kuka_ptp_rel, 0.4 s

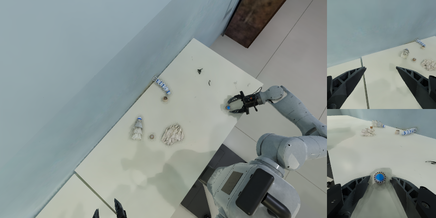R joints -154 -48 134 -94 30 -16 66, 179 -418 24, 51 60 -62, 76 -65 0, 56. L joints 130 -42 -151 -119 -37 51 -50, 358 416 246, 75 -29 -59, -36 -93 1, 79. Camera 316 88 1045, 17 -20 -96, -76 -65 0

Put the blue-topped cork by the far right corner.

R: PTP_REL {A1 0.42, A2 -0.15, A3 -0.94, A4 -0.71, A5 -0.68, A6 0.87, A7 -1.29}
R: GRIP(11.3)
